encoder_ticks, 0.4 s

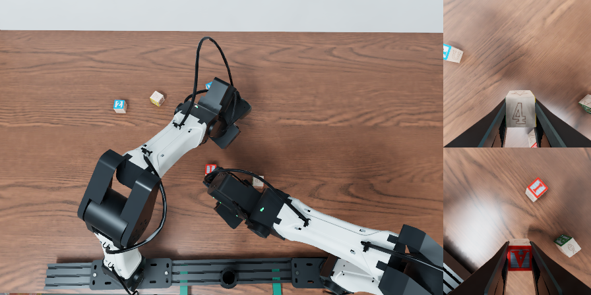R joints 59 83 45 -29 5 11, 177 8 85, 28 29 -91, 72 -69 0, 30. L joints -31 110 76 -32 8 14, 371 11 82, 27 -29 -92, -72 -69 1, 31. Camera 27 24 892, 34 0 -94, 0 -100 0
2722,2992,2558,1723,2107,2172,30,1695,3300,2908,1680,2137,2212,31

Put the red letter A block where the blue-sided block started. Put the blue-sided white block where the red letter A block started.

2638,2928,2511,1713,2081,2118,0,1747,3259,2854,1688,2147,2240,0
